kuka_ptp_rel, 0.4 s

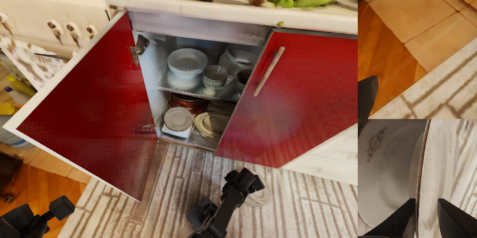R joints -81 56 16 -12 18 -70, -17 -478 47, -22 -64 -74, -22 -70 67, 16. L joints 1 70 73 -44 -1 -1, 353 232 284, 76 2 -65, 3 -100 0, 86. Camera 61 -107 856, 48 -34 -81, -58 -82 0

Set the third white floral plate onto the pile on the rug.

R: PTP_REL {A1 -0.29, A2 2.35, A3 -1.25, A4 1.70, A5 -0.96, A6 0.59}
R: GRIP(17.3)
